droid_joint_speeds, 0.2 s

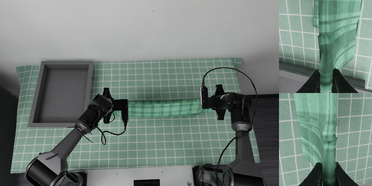R joints -10 78 -64 5 62 -102, 297 -339 202, 33 -1 -94, 94 -1 33, 12. L joints -36 89 -77 11 67 52, 305 124 201, 33 3 -94, -95 2 -33, 11. Camera 13 3 1046, 38 -2 -93, -5 -100 0

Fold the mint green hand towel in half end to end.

[0.01, -0.02, 0.33, -0.07, 0.08, 0.03, 1.00, -0.06, -0.01, 0.32, -0.23, -0.01, 0.02, 1.00]
